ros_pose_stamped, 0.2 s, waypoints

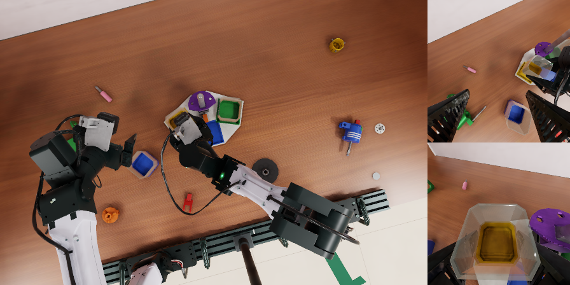R 377 87 55, 80 32 -51, 37 -93 0, 64. L 380 239 176, 54 -36 -76, -56 -83 0, 93. Camera 263 22 888, 4 -1 -100, -26 -97 0
right_pose: {position: {x: 0.3768, y: 0.0869, z: 0.0551}, orientation: {x: -0.853, y: -0.166, z: -0.487, w: 0.092}}
right_gripper: {position: 0.0639}
left_pose: {position: {x: 0.3805, y: 0.2386, z: 0.1756}, orientation: {x: 0.898, y: -0.273, z: 0.331, w: 0.101}}
left_gripper: {position: 0.0934}

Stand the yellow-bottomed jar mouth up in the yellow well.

right_pose: {position: {x: 0.3747, y: 0.0859, z: 0.0311}, orientation: {x: -0.858, y: -0.173, z: -0.478, w: 0.082}}
right_gripper: {position: 0.0535}
left_pose: {position: {x: 0.3805, y: 0.2386, z: 0.1757}, orientation: {x: 0.897, y: -0.273, z: 0.332, w: 0.101}}
left_gripper: {position: 0.0939}
